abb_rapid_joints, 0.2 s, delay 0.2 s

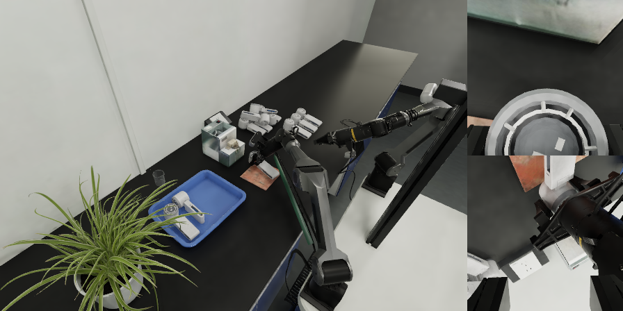R joints 50 60 -35 -53 33 -77, 253 -137 209, 79 25 -56, 4 89 46, 34. L joints -43 147 -130 29 57 -67, 496 -48 49, 60 4 -80, 18 -98 9, 55. Camera 0 741 842, 48 -60 -64, -78 -62 0
T_ROB_R: MoveAbsJ [50.4,60.4,-35.4,-52.6,32.8,-76.7], vmax, fine, tool0;
T_ROB_R: g_MoveTo 34.1;
T_ROB_L: MoveAbsJ [-43.5,147.2,-130.5,29.2,56.7,-66.8], vmax, fine, tool0;
T_ROB_L: g_MoveTo 54.8;

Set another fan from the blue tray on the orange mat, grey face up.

T_ROB_R: g_MoveTo 35.2;
T_ROB_L: MoveAbsJ [-43.8,146.6,-127.7,35.1,52.7,-69.0], vmax, fine, tool0;
T_ROB_L: g_MoveTo 13.9;
